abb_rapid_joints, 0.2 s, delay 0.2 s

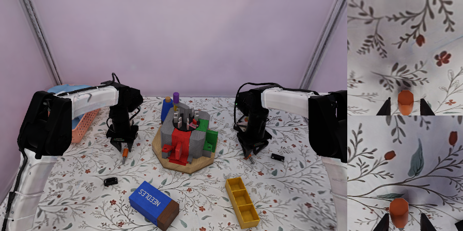R joints 22 131 103 -69 0 -1, 386 -258 21, -7 -4 -100, 35 -94 1, 36. L joints -25 137 115 -74 1 -24, 395 205 28, -8 1 -100, -5 -100 0, 36. Camera -171 12 679, 76 2 -65, 2 -100 0
T_ROB_R: MoveAbsJ [21.8,131.5,103.4,-68.6,0.2,-0.7], vmax, fine, tool0;
T_ROB_R: g_MoveTo 36.2;
T_ROB_L: MoveAbsJ [-25.2,137.0,114.9,-73.5,1.2,-23.7], vmax, fine, tool0;
T_ROB_L: g_MoveTo 36.0;

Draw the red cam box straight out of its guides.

T_ROB_R: MoveAbsJ [22.1,130.3,112.6,-76.4,-0.5,-0.9], vmax, fine, tool0;
T_ROB_R: g_MoveTo 37.2;
T_ROB_L: MoveAbsJ [-37.8,118.6,98.0,-51.0,-17.0,-28.1], vmax, fine, tool0;
T_ROB_L: g_MoveTo 36.6;
